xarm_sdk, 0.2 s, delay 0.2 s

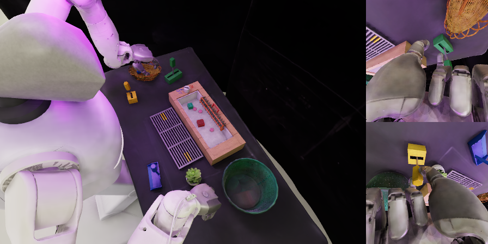R 334 -321 113, 5 -4 -100, -97 22 -6, 19, tips -46 -81 197, -43 -108 195, -26 -77 97, -6 -79 92, 12 -86 83. L 423 343 125, 22 7 -97, 93 30 23, 33, tips -48 75 195, -46 119 196, -27 81 94, -5 83 90, 13 89 80. Camera 208 -429 891, 24 47 -85, 89 -46 0
right.set_servo_cartesian([334.3, -321.3, 113.0, -176.8, -1.9, -102.7])
right.set_gripper_position(167)
right.move_thumb(-46.2, -81.3, 196.9)
right.move_index(-43.1, -107.5, 195.4)
right.move_middle(-26.3, -77.1, 96.5)
right.move_ring(-6.3, -78.7, 91.9)
right.move_little(12.1, -85.8, 82.7)
left.set_servo_cartesian([423.4, 343.1, 124.9, 166.7, -0.2, 107.8])
left.set_gripper_position(289)
left.move_thumb(-48.3, 75.2, 195.5)
left.move_index(-45.5, 118.5, 195.6)
left.move_middle(-27.1, 81.1, 94.5)
left.move_ring(-5.3, 82.8, 90.1)
left.move_little(12.7, 88.9, 79.6)

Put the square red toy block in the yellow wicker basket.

right.set_servo_cartesian([334.8, -321.5, 157.0, -176.8, -2.0, -102.7])
right.set_gripper_position(0)
right.move_index(-43.0, -107.5, 195.3)
left.set_servo_cartesian([450.5, 251.9, 124.0, 164.7, -8.4, 77.0])
left.set_gripper_position(328)
left.move_thumb(-48.7, 74.3, 195.7)
left.move_index(-46.0, 119.8, 195.9)
